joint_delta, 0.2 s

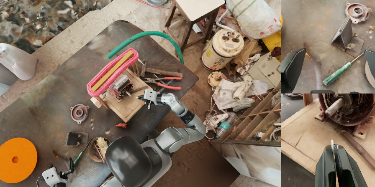R joints 10 -42 -25 -37 33 38 45, 237 -187 90, 68 56 -48, 63 -78 -1, 2. L joints -6 48 53 -42 2 86 -82, 223 288 141, 76 -28 -59, -32 -95 3, 82. Camera 66 -58 1008, 20 -15 -97, -64 -77 -1

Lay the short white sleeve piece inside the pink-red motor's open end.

R477492494519505509499498
